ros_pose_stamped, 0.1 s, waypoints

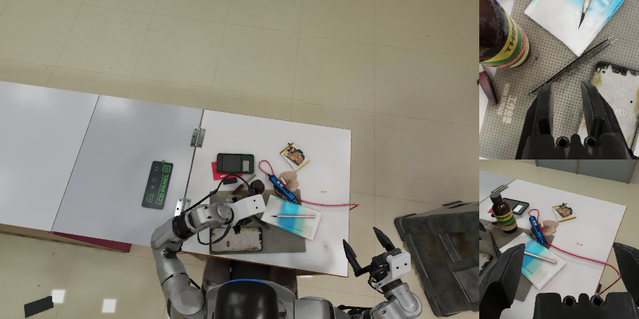R 177 -282 211, 89 36 -27, 36 -93 -4, 84. L 256 -5 57, 17 -53 -83, -94 -34 2, 25. Camera 74 36 1017, 35 -1 -94, 2 -100 2
right_pose: {position: {x: 0.1769, y: -0.2821, z: 0.2105}, orientation: {x: -0.784, y: -0.135, z: -0.592, w: 0.128}}
right_gripper: {position: 0.0840}
left_pose: {position: {x: 0.2561, y: -0.0047, z: 0.0574}, orientation: {x: 0.786, y: -0.546, z: 0.232, w: 0.176}}
left_gripper: {position: 0.0253}

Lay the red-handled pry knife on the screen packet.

right_pose: {position: {x: 0.1769, y: -0.2820, z: 0.2107}, orientation: {x: -0.784, y: -0.135, z: -0.592, w: 0.128}}
left_pose: {position: {x: 0.2988, y: 0.0326, z: 0.0540}, orientation: {x: 0.817, y: -0.476, z: 0.279, w: 0.168}}
left_gripper: {position: 0.0265}
